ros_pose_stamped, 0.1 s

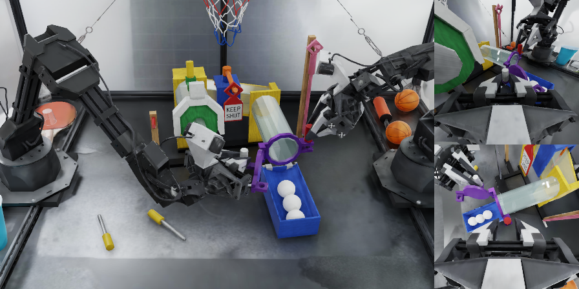R 6 -189 161, 12 63 -76, 98 -19 0, 40. L -62 -38 134, 74 -66 -16, -67 -75 -1, 17. Camera -830 7 729, 81 1 -59, 1 -100 0
right_pose: {position: {x: 0.0064, y: -0.1886, z: 0.1606}, orientation: {x: -0.725, y: -0.597, z: -0.264, w: 0.218}}
right_gripper: {position: 0.0398}
left_pose: {position: {x: -0.0619, y: -0.0377, z: 0.1339}, orientation: {x: 0.711, y: -0.275, z: 0.606, w: 0.227}}
left_gripper: {position: 0.0169}

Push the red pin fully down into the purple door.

right_pose: {position: {x: 0.0062, y: -0.1884, z: 0.1597}, orientation: {x: -0.728, y: -0.594, z: -0.265, w: 0.218}}
right_gripper: {position: 0.0189}
left_pose: {position: {x: -0.0619, y: -0.0377, z: 0.1339}, orientation: {x: 0.711, y: -0.276, z: 0.606, w: 0.227}}
left_gripper: {position: 0.0000}
